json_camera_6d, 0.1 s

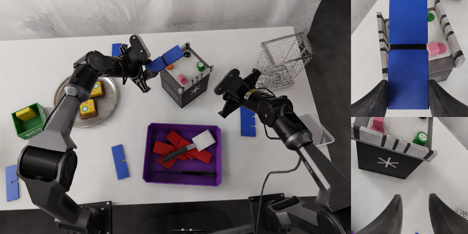R 162 -91 764, -31 -34 89, 61 -79 -9, 27. L -80 -157 785, 59 -13 80, 47 86 -21, 42. Camera 906, -2 -38 -93
{"right": {"position": [0.162, -0.091, 0.764], "rotation": [-0.730, -0.514, -0.450, 0.610, -0.788, -0.089], "gripper": 0.027}, "left": {"position": [-0.080, -0.157, 0.785], "rotation": [0.653, -0.502, -0.567, 0.473, 0.855, -0.212], "gripper": 0.042}}

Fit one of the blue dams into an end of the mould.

{"right": {"position": [0.157, -0.078, 0.759], "rotation": [-0.860, -0.255, -0.443, 0.415, -0.854, -0.313], "gripper": 0.026}, "left": {"position": [-0.034, -0.130, 0.779], "rotation": [0.653, -0.359, -0.667, 0.304, 0.931, -0.204], "gripper": 0.000}}
